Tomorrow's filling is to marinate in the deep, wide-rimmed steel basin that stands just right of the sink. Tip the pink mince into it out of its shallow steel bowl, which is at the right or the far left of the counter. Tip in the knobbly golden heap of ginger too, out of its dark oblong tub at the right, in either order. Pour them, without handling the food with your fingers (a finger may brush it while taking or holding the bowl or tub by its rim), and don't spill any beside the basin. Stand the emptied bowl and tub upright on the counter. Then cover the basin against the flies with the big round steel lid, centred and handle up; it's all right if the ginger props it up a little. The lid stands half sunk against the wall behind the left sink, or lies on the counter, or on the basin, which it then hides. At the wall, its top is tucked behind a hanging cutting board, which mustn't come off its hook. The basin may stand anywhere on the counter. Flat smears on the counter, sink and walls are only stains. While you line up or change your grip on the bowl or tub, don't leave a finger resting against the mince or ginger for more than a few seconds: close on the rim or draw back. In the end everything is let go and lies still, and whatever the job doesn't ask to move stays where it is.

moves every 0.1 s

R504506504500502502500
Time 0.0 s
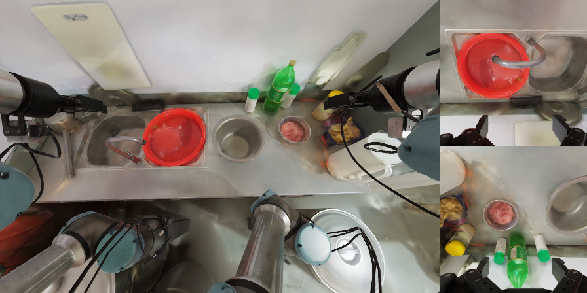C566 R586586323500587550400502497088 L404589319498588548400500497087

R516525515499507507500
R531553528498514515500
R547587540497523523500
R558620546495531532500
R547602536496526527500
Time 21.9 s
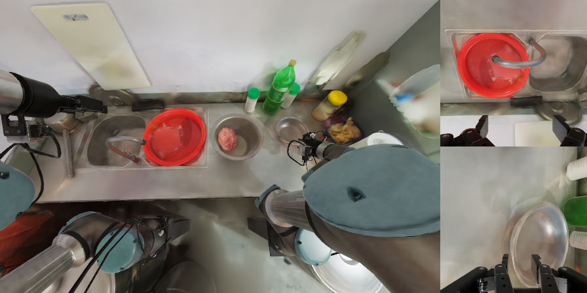C566 R604673334498581558498442581036 L404589319498588548400500497087

R500493497
R500496498
R500498499
hold
hold
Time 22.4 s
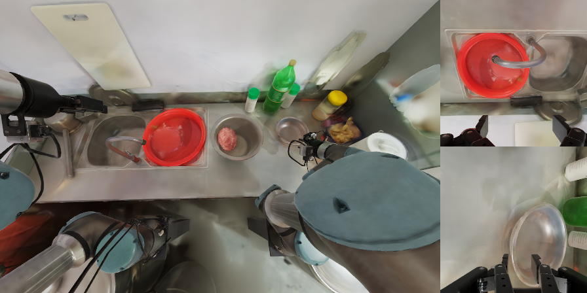C566 R604672333498581558498442581036 L404589319498588548400500497087

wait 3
R502500501
R505501501498503502500
R511502503495507504500
R518504504492512506500
R525505505489516508500
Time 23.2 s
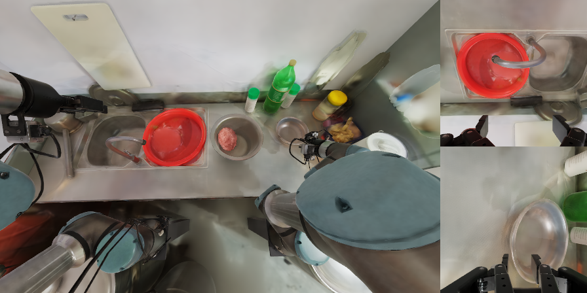C566 R606672334499583555503445583036 L404589319498588548400500497087

R532506507486521510500
R537506508484526511500
R541506509482530511500
R544504510480533510500
R547503511479536509500
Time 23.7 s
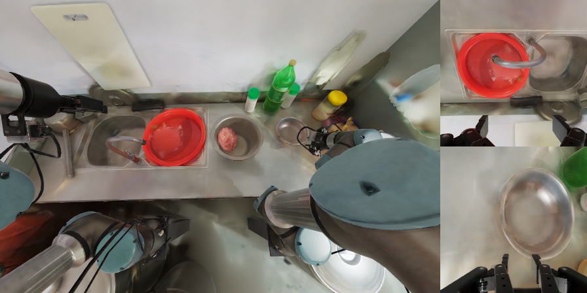C566 R617674336502592540532461586036 L404589319498588548400500497087

R548500512478538507500
R548498512478540505500
R547495513478540502500
R545492513479540499500
R543489514481539497500
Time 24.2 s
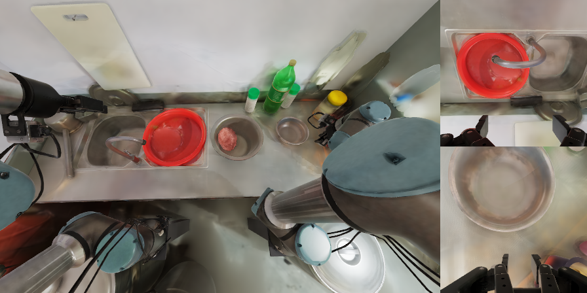C566 R631673340509598516567482572036 L404589319498588548400500497087

R540487514482537495500
R537485514484535493500
R533485514486532491500
R528485513488528491500
R524486512490523491500
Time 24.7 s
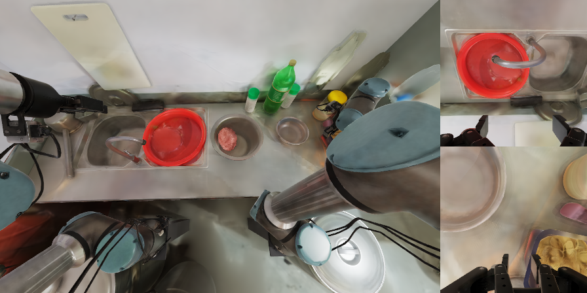C566 R642668344518598495587486547036 L404589319498588548400500497087

R519488510492518492500
R513491507495513494500
R508495505497508496500
R505497503498505498500
R503499502499503499500
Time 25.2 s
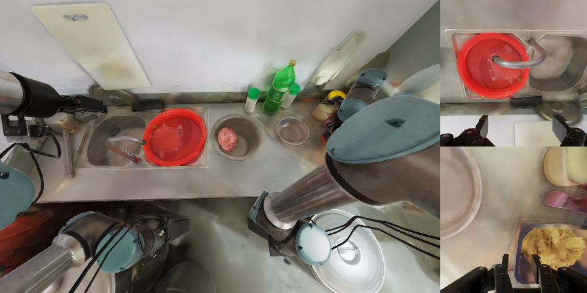C566 R646666346523597487592483536036 L404589319498588548400500497087

hold
hold
hold
hold
hold
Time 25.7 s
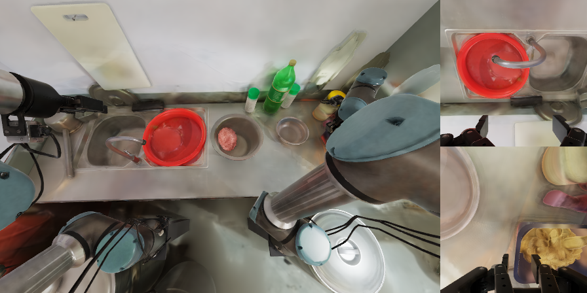C566 R646666346523596486592483535036 L404589319498588548400500497087

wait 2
R502506499
R504511498500501500500
R506516498500502500500
R507518497500503500500
R507520496
R507522496
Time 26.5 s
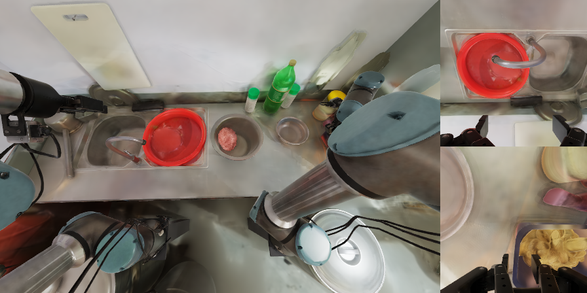C566 R648670346523596486593483533036 L404589319498588548400500497087

R506523496
R506524495
R505521496
R504519496
R503514497
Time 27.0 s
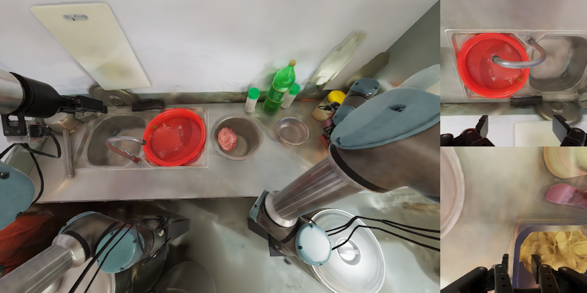C566 R650676345523596486593483532036 L404589319498588548400500497087

R502511497
R501507498500500500464
R501504498500500500464
R500503499500500500464
R500502499
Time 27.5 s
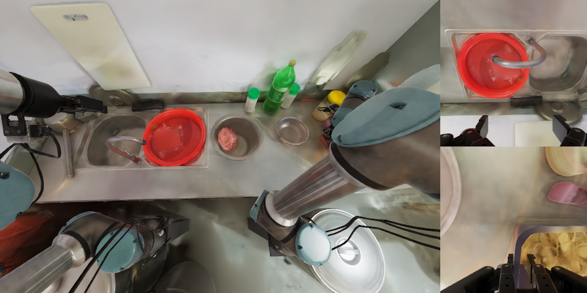C566 R650678345523596486593483532014 L404589319498588548400500497087

R500501499500500500478
R500500499500500500494
R500495499
R500490499
R493471499
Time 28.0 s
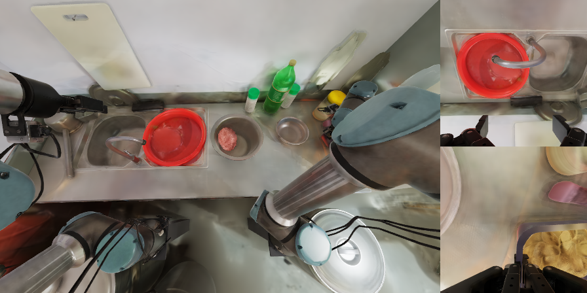C566 R650678344522596485593483532004 L404589319498588548400500497087

R486452499
R480435501
R475425501
R473421501
R472418501
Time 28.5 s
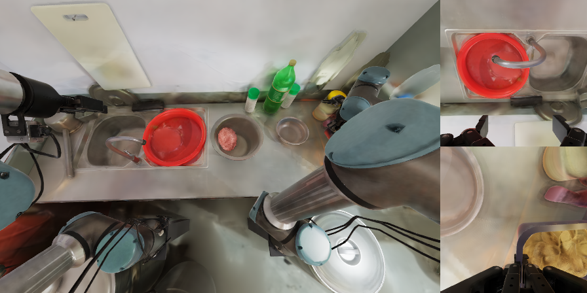C566 R644661344522596485593484532004 L404589319498588548400500497087

R471417500
R471416500
R474425500
R477434500
R483449500
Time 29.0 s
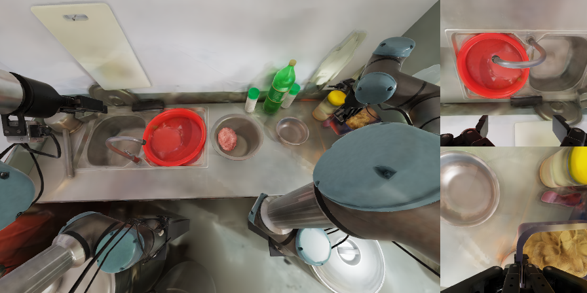C566 R636639344522596485593484532004 L404589319498588548400500497087

R488461500
R492474500
R496483500
R498489500
R499492501
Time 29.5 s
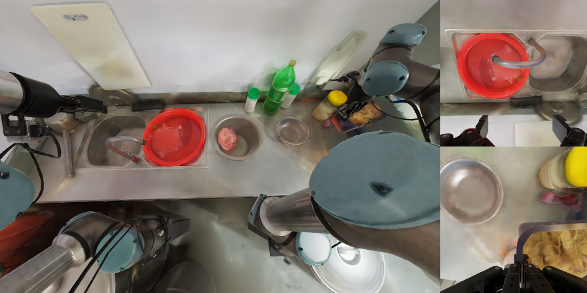C566 R634632344522596485593484532004 L404589319498588548400500497087

R499494501
R500494501
R500495501
R500496500
hold
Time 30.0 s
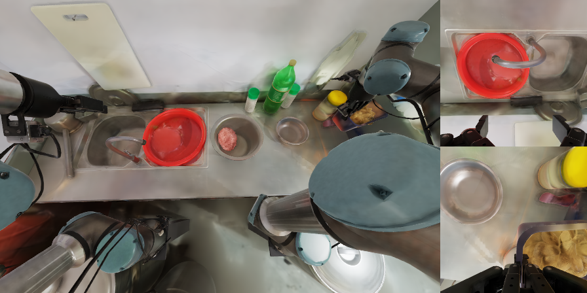C566 R634631344523596486593483532004 L404589319498588548400500497087

hold
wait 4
R494502503
R478501510501501502496
R452500519502502504496
R421499529504504506496
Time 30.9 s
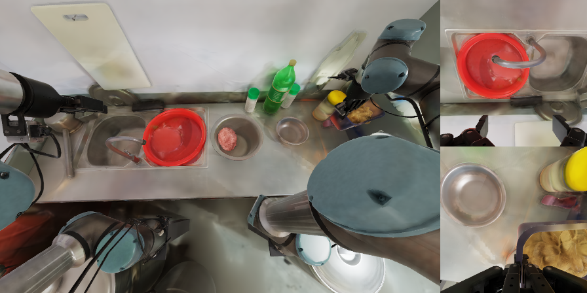C566 R629630346522597487594484531004 L404589319498588548400500497087

R389497535504506509496
R359495535504508511496
R383496526503506509496
R366494518502508510496
R352492508500509511496
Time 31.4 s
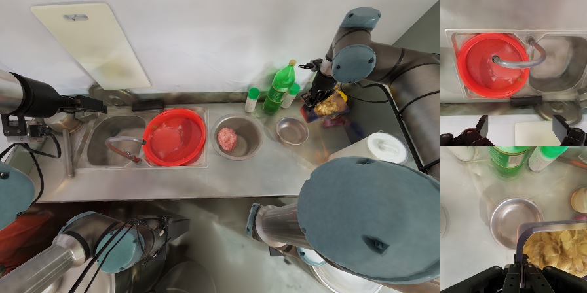C566 R593629355511599489597491524005 L404589319498588548400500497087

R380493503500507509496
R364490493498508510496
R356488481496509510496
R384490482496507508496
R377488472495508507496
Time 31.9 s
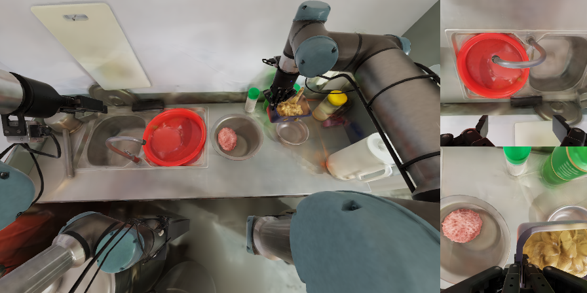C566 R552626352501599487599502516005 L404589319498588548400500497087

R379487464494508507496
R381487458493508506496
R393488457493507505496
R418490463494506504496
R446493474496504502496
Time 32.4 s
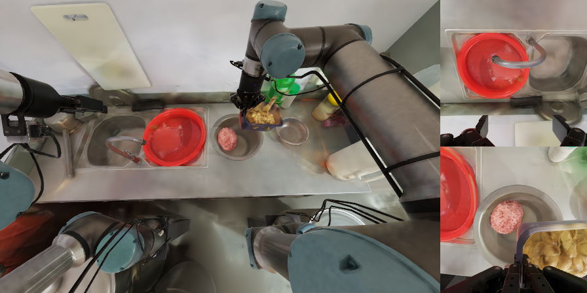C566 R520623341494598481599508508005 L404589319498588548400500497087

R469496484497502501496
R484498491
R492499496
R496500498
R498500499
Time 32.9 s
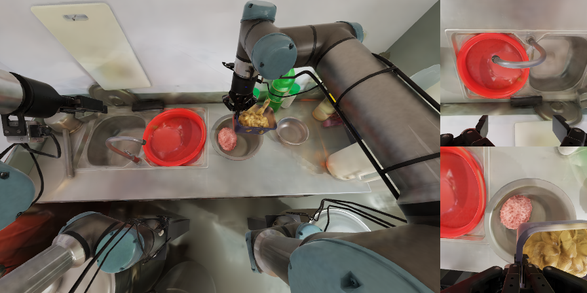C566 R514622338493598479599508507005 L404589319498588548400500497087

hold
hold
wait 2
R500500500500500508496
R499500500500500516496
R499500500500500523496
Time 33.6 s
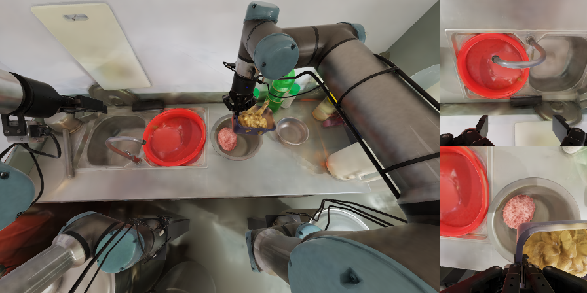C566 R514622338488597478599514507005 L404589319498588548400500497087

R498499500500500528496
R498498500500500530496
R498498500500501532496
R498498500500501532496
R498498500500501532496
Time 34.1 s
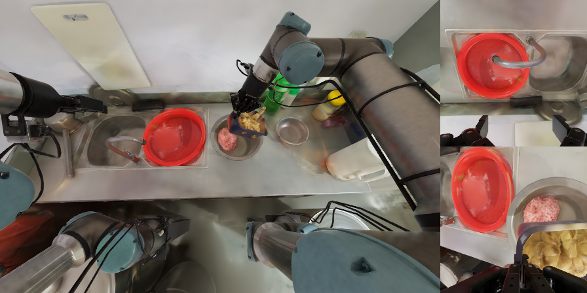C566 R513622338458588478590544506005 L404589319498588548400500497087

R498497500500500532496
R498497500500500532496
R499497500500500533496
R499497500500501533496
R499498500500501533496
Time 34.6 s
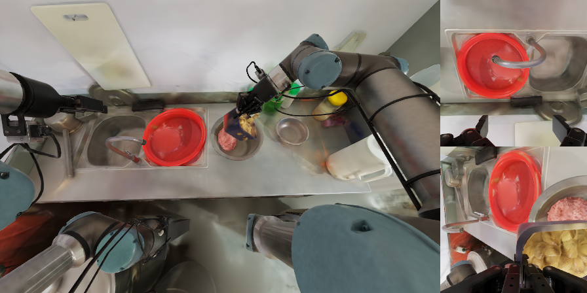C566 R513621338432569477570571506005 L404589319498588548400500497087

R499498500500501533496
R499498501500501532496
R499498501499501532496
R499498501499501532496
R499498501499501532496
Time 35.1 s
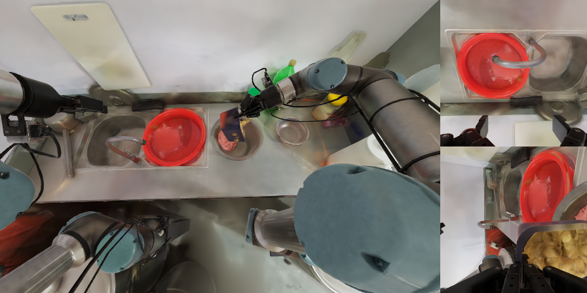C566 R512620338413542476542590505004 L404589319498588548400500497087

R499497501499501533496
R500497501499501533496
R500496502500501533496
R501496502500501532496
R501496501500501532496
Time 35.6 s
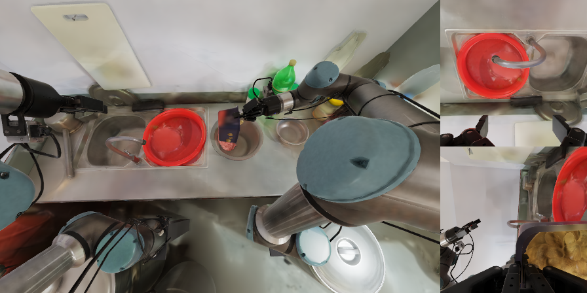C566 R512620338404510476509600504005 L404589319498588548400500497087

R501497501499501532496
R501497501499501532496
R501497501499501532496
R501496501499501532496
R501496501499501533496
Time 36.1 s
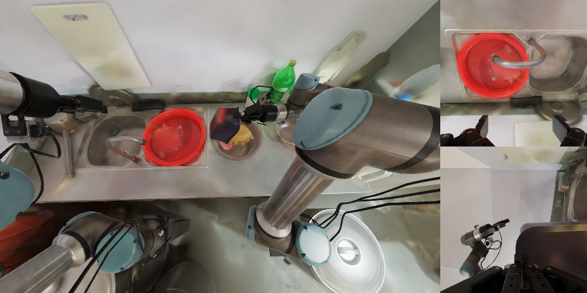C566 R512619338406477476476597503004 L404589319498588548400500497087

R501497501499501525496
R501498501499501517496
R501498501500501510496
R501499500500500505496
hold
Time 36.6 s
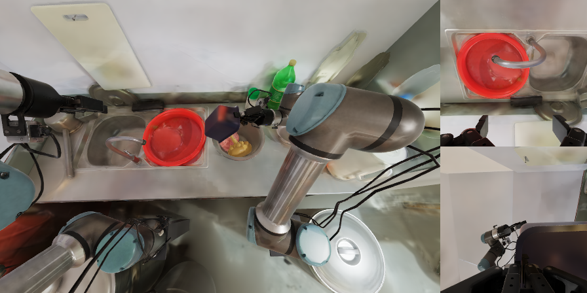C566 R512618338411461477460591502004 L404589319498588548400500497087

hold
hold
hold
hold
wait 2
R500497500500500491496
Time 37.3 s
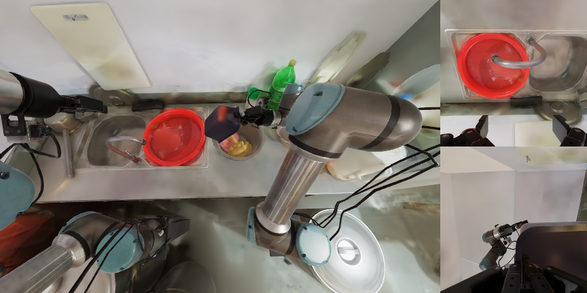C566 R512618338411460477459591502004 L404589319498588548400500497087

R499495500500500483496
R499492500501501475496
R499490501501501470496
R500489501501501468496
R500488502501501467496
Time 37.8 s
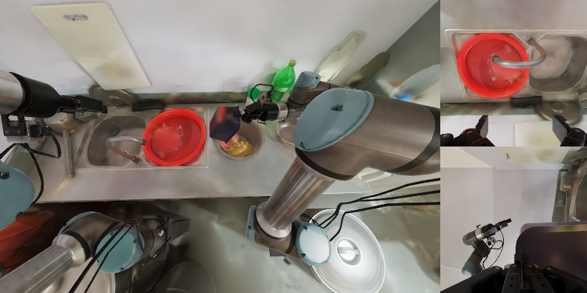C566 R512616338404483476482598503004 L404589319498588548400500497087

R501488502501501466496
R501488502501501466496
R501488502501501466496
R501488502501502466496
R501487501501501466496
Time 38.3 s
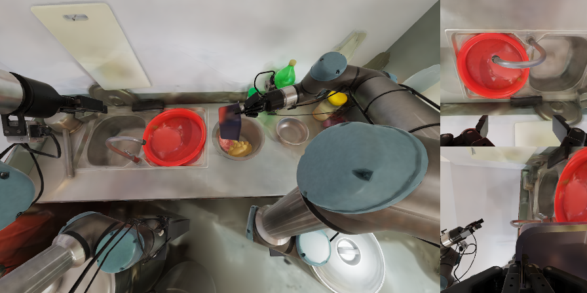C566 R512613338405518475518598504004 L404589319498588548400500497087

R501487501501501465496
R501487501501501465496
R501487501502501465496
R501486502502501466496
R502486502502501466496
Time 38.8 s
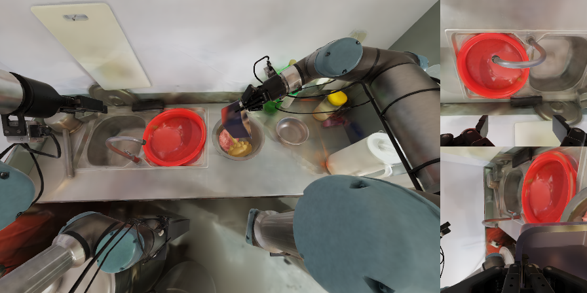C566 R512610338418551475552586505004 L404589319498588548400500497087

R502486502502501466496
R502486502502501466496
R502489502502501474496
R501491502502501482496
R501494502502501490496
